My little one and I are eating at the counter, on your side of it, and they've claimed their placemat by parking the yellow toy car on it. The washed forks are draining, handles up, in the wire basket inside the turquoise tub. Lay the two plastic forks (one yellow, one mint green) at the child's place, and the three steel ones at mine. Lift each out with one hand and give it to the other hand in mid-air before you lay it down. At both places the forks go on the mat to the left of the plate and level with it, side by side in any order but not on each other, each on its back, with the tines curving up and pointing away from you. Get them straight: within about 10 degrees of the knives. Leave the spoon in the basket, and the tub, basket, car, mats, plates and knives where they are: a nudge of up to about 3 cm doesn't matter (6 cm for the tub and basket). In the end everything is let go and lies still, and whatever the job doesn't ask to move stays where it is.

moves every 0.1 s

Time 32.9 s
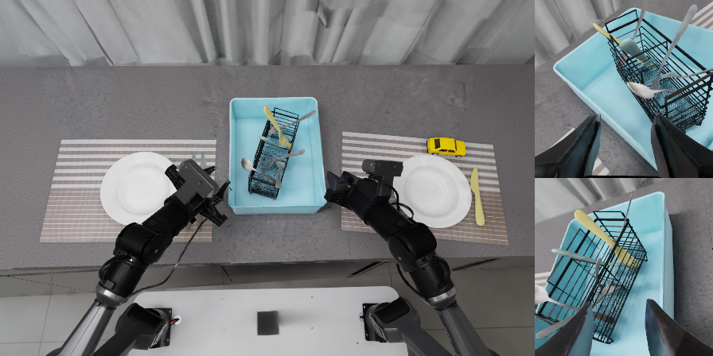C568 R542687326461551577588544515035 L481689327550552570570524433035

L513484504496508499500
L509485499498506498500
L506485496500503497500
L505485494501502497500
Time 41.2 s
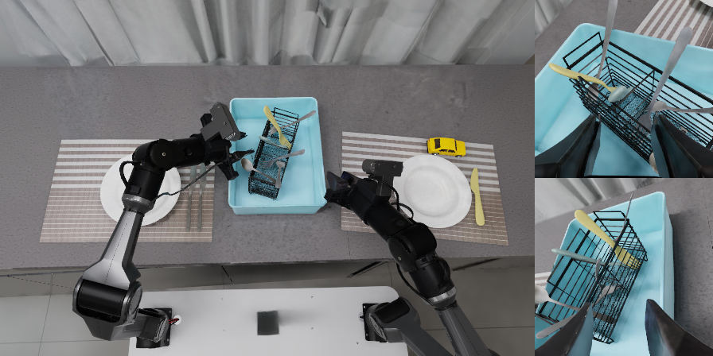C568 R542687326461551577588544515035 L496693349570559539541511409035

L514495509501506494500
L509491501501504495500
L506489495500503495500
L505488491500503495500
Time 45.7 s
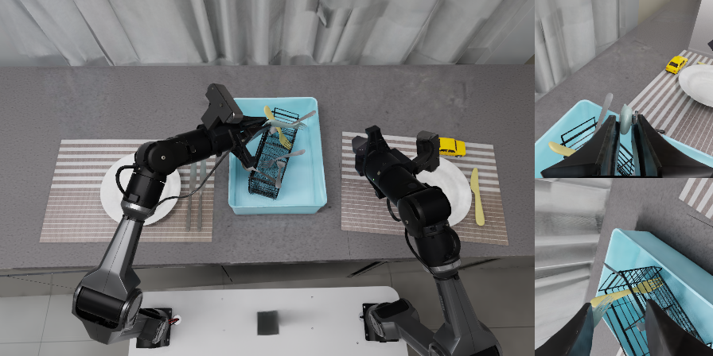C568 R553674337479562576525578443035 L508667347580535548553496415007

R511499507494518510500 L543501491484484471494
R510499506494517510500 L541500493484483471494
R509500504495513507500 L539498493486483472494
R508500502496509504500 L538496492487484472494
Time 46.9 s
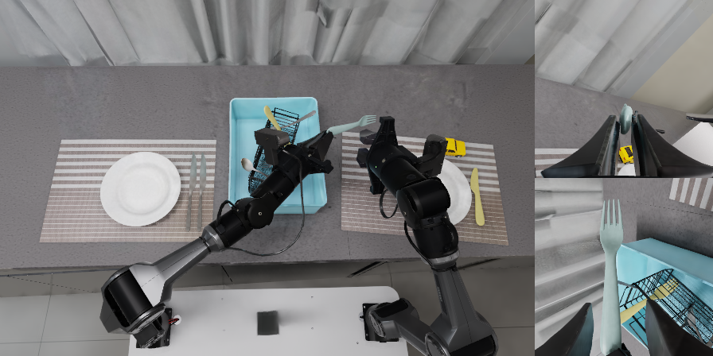C568 R555672340485564576502577436035 L538674345568506573558436450007

R504504500499501497500 L497486492505502502494
R504504500499501497500 L498486492505502502494
R504504500499501497500 L498486491505502502494
R504504500499501497500 L498485491506502502494
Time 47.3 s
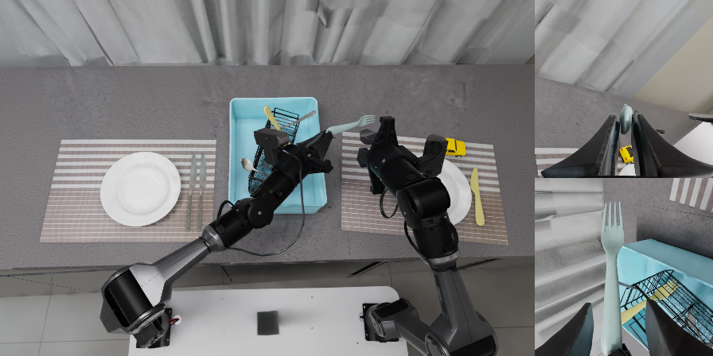C568 R555672340485564576502577436035 L538675345568506573559436451007

R503504500 L498485491506502502494
R502504499 L498484491506503501494
R501504499 L498485491506503502494
R501503499 L498485491505503501494
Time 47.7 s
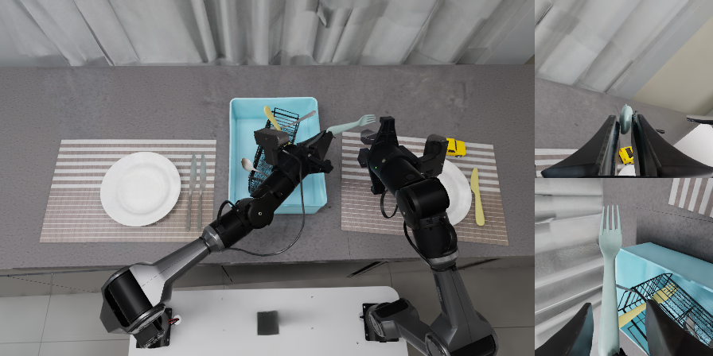C568 R556672340487564576503577436035 L538674345568506573558436451007

R501503500 L498486491505502502494
R501502500 L498486491505502502494
R501502499 L498486491506502502494
R501502499 L498485491506503502494
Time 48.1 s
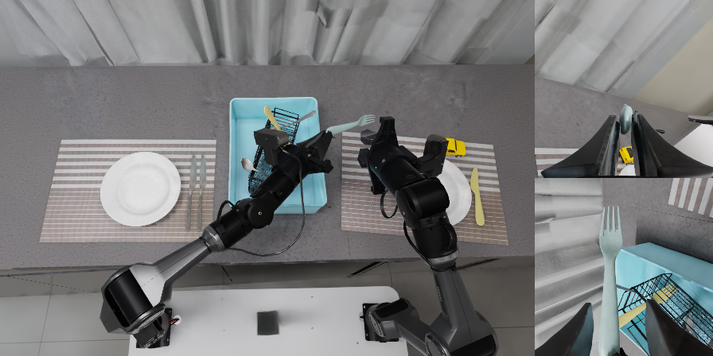C568 R556672340487564576503577436035 L538675345568506573559436451007

R501502500 L499485491506503502494
R501502500 L499485491506503502494
R501502500 L498485491505503502494
R501502500 L498485491505503502494
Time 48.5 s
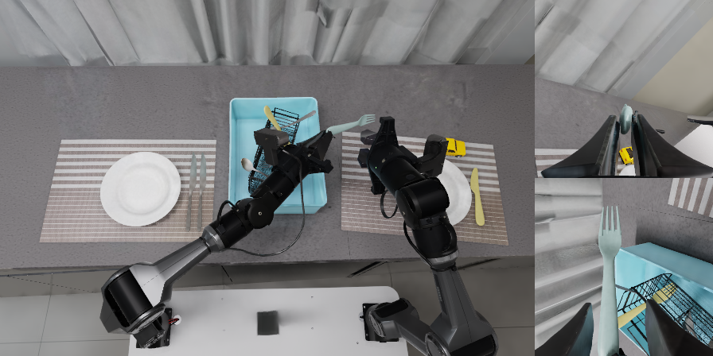C568 R556672340487564576503577436035 L538675345568506573559436451007

R501502500 L499485491506503502494
R501502500 L499485491506503502494
L499485491505503502494
L499485491505503502494
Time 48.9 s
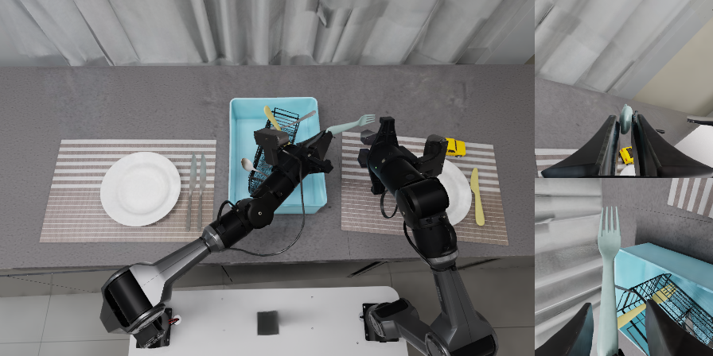C568 R556672340487564576503576435035 L538675345568506573559436451007

L499485491506503502494
L499484490506503501494
L499484490506503501494
L499485491506503502494
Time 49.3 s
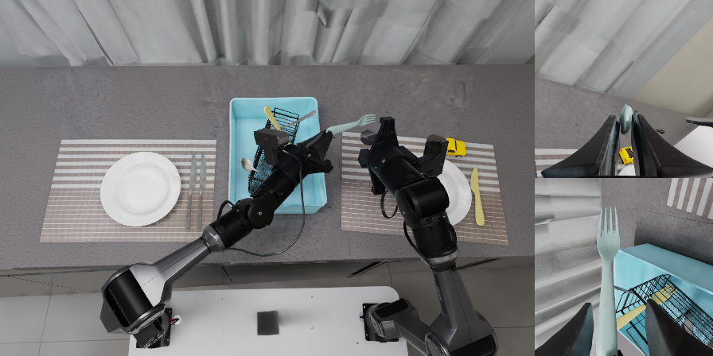C568 R556673340487564575503576435035 L538675345568506573559436451007

L498485491506503502494
L498486491506503502494
R497502504 L497485491505503502494
R495503509500500501500 L496485490505503502494
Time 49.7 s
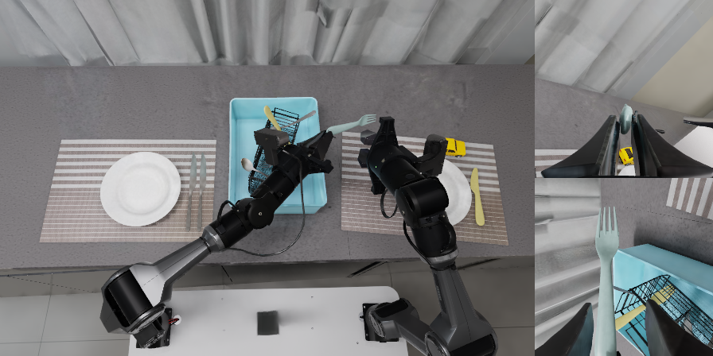C568 R556673340488565575503576435035 L538674345568506573559436451007

R490506517501500502500 L496486490505503502494
R486506524502500504500 L496485489505503502494
R485505526503500504500 L495485489505503502494
R486505524503500504500 L494484489506503502494
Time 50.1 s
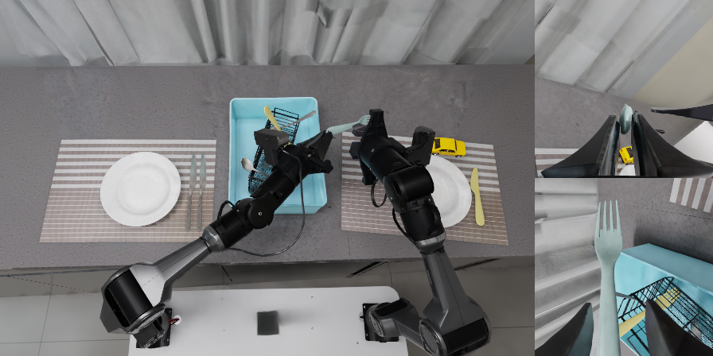C568 R553678347487566574502575434035 L538675345568506573559436451007

R489503520503500504500 L493483488506503502494
R492502517503500503500 L493482488505503502494
R494500512503500503500 L493482488506503502494
R496499509503500503500 L493482488506503502494
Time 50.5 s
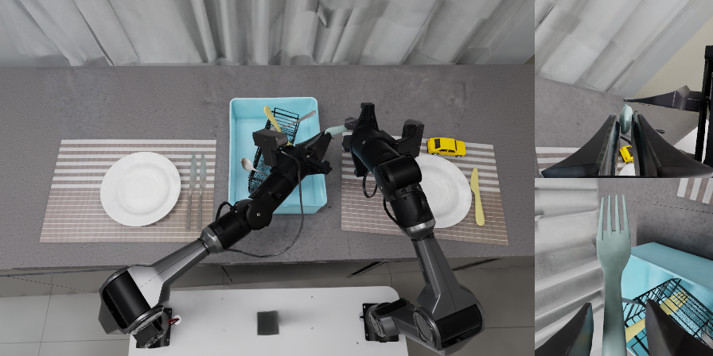C568 R550681353486566574502575434035 L537675344568506573559436451007

R498496505503501503465 L494483489505503502494
R499494502503501502465 L495483489505503502494
R499492500503500502481 L496483489506503502494
R499492499503500501488 L496481490506503501494
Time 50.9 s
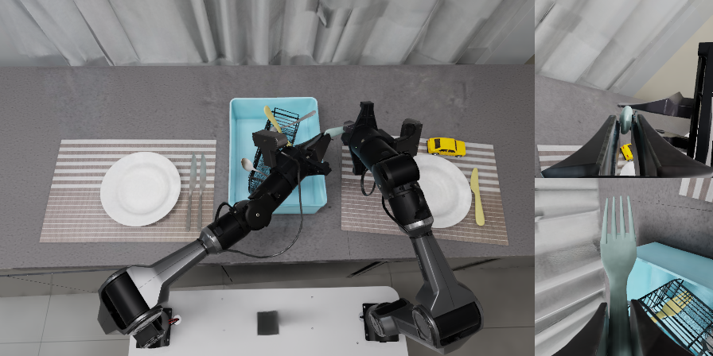C568 R550682354486565575500575434014 L537675344568507573559436451007

R499492499503500501488 L495481490505503500494
R499492499503500501488 L495481490506503501494
R499492499503500501490 L496481490506503501494
R499492499503500501490 L496481489506503501494
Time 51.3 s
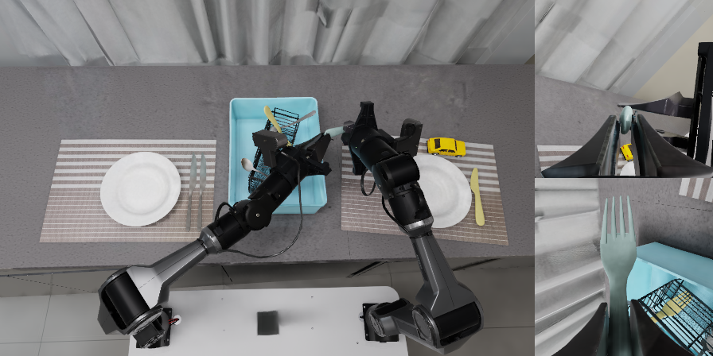C568 R550682354486565575500575434014 L537675344568507573559437451007

R499492499503500501490 L496481490505503501494
R499492499503500501490 L495481490505503501494
R499493499 L495481490506503501494
R499493499 L496481489505503500494
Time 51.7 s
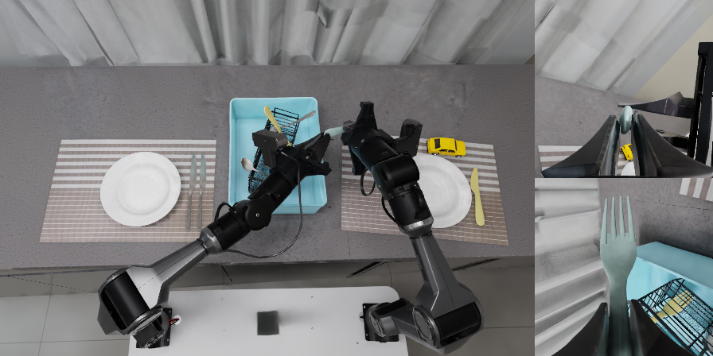C568 R550682354486565575500576434014 L537675344568507573560437450007

R499493499 L496481489505503500494
R499494499 L496482490505503500494
R499494499 L496482490505503500494
R499494499 L496482490505503500494
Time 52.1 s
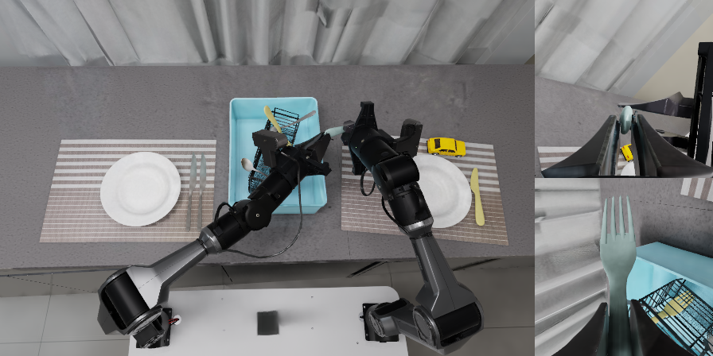C568 R550682354486565575500576435014 L537675344568507573560437450007

R499494499 L495482490505502501494
R499494499 L495483490505502501494
R499495499 L495482490505502501494
R500495499 L496482491504503500494
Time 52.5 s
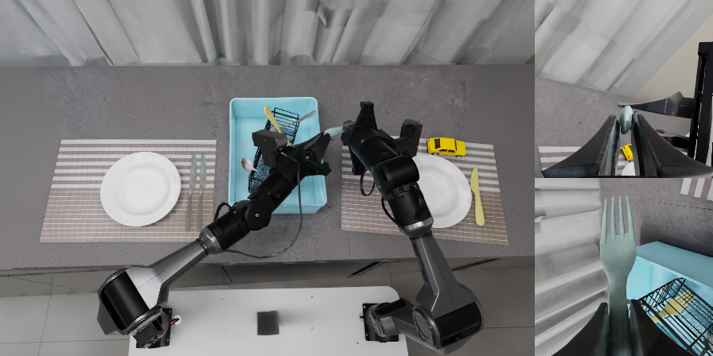C568 R550682354486565575500576435014 L537675344568507573560437450007

R500494499 L496482491505503500494
R500494499 L496482491505503500494
R500494499 L496482490505503500494
R500495499 L496482490504503500494
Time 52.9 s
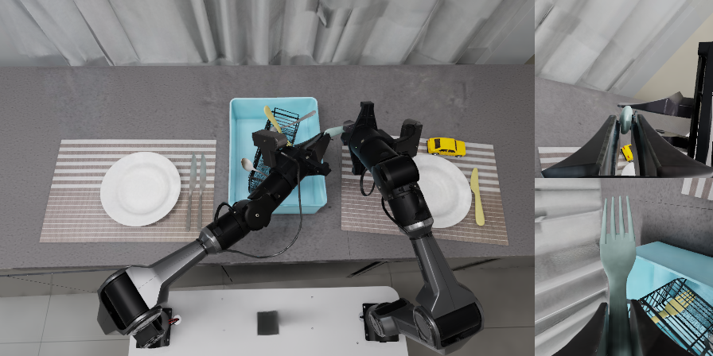C568 R550682354486564575500576435014 L537675344568506573560438450007

R500495499 L497483490504503500494
R499495499 L496483490504503500494
R500500500500500500490 L500500500500500500494
hold
L499497499
R499497499 L499494497
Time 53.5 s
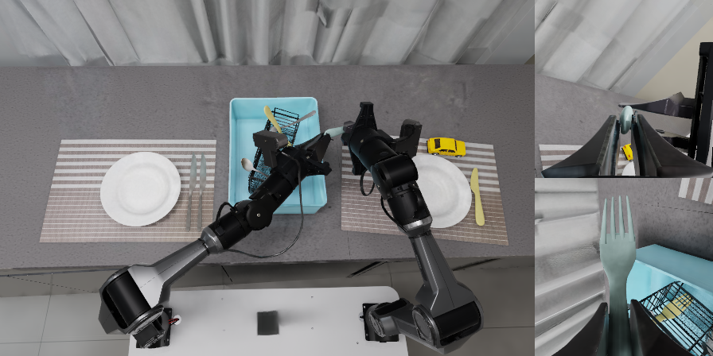C568 R550683354487565575500575434014 L537676345568507573560436451007

R498495499 L499492496
R498495499 L499492496503501501494
R499495499 L499492497503501501536
R499495499 L499492497503502500536
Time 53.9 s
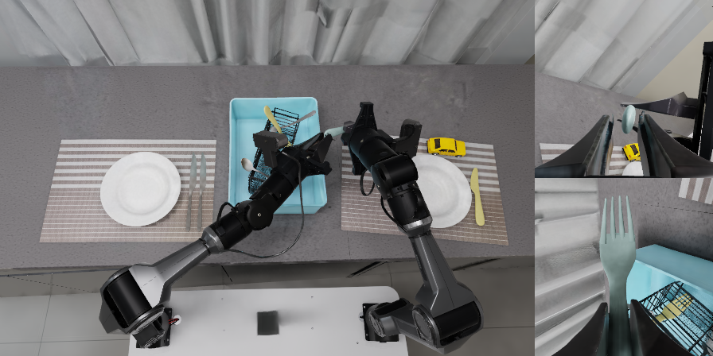C568 R550683355487565575500575434014 L538677345567508574560436453026

R501496500 L497491494503502501525
R502497501 L494487490504502501506
R504498502 L489486485505502502500
R505499502 L484485480505503502500
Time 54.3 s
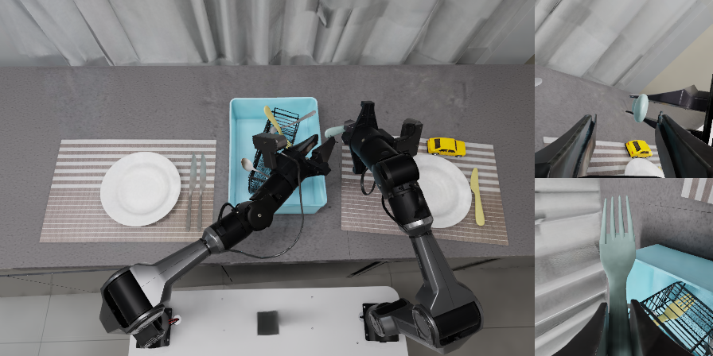C568 R551682355486564575500576435014 L536679345567510574560434455042

R509505500500498496490 L480484477505503502500
R512510498499496492490 L479484475506503502500
R517518493498491485490 L478487481506503504500
R520523489497486480490 L477489487506504506500
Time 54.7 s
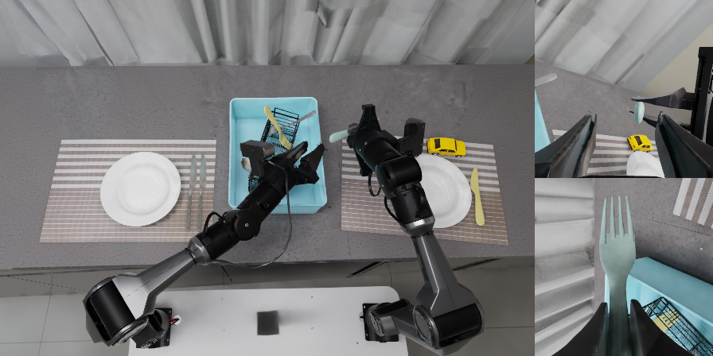C568 R554686355489567574509575434014 L531679340566510574561434455042

R523528486496482476490 L474493499506505510500
R523531484496480474490 L472497507506506514500
R523533483495479474490 L471503511506506517496
R523534483494478474490 L471506511505507519500
